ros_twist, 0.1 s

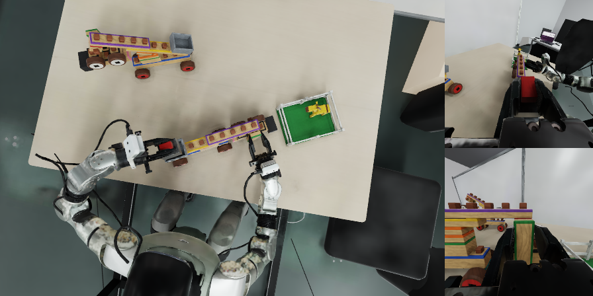R 382 -128 137, 81 53 26, 55 -84 1, 31. L 289 91 250, 50 -84 -21, -83 -54 16, 20. Camera 268 -50 935, 7 1 -100, 25 -97 0

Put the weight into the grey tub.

right_twist: {linear: {x: 0.000, y: 0.000, z: 0.000}, angular: {x: 0.00, y: 0.00, z: 0.00}}
right_gripper: {position: 0.000}
left_twist: {linear: {x: -0.002, y: -0.008, z: -0.008}, angular: {x: -0.02, y: 0.01, z: -0.02}}
left_gripper: {position: 0.000}
